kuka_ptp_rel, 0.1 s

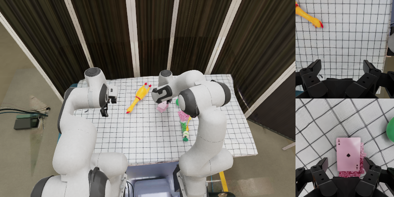R joints 7 23 7 -128 -8 151 9, 531 -106 49, 2 -1 -100, -54 -84 0, 72. L joints 1 -41 0 -155 0 113 46, 326 257 298, 0 0 -100, -100 0 0, 85. Camera -198 30 1210, 54 -1 -84, -3 -100 0

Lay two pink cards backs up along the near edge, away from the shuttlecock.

R: PTP_REL {A1 -0.29, A2 0.27, A3 0.00, A4 0.47, A5 -0.04, A6 -0.12, A7 -0.25}
R: GRIP(72.0)
